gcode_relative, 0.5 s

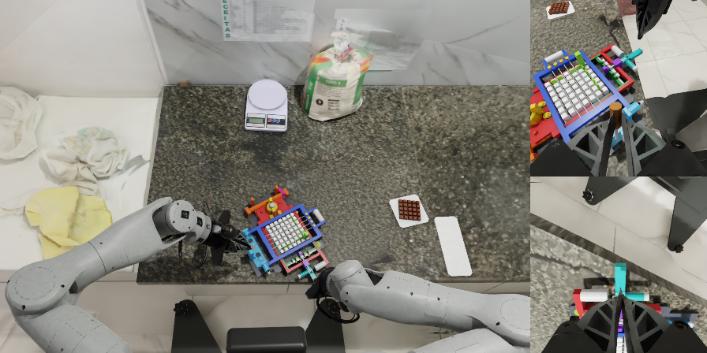R 286 -171 75, 29 15 -94, -49 87 -1, 2. L 366 35 144, -5 -70 -72, -99 14 -7, 10. Camera 8 12 1236, 47 -2 -88, -2 -100 2

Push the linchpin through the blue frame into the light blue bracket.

T1 G91 G1 X0.0 Y0.0 Z0.0 A0.0 B0.0 C0.0 S3.0
T2 G91 G1 X-24.7 Y-32.6 Z-19.2 A-14.2 B3.4 C2.6 S0.0
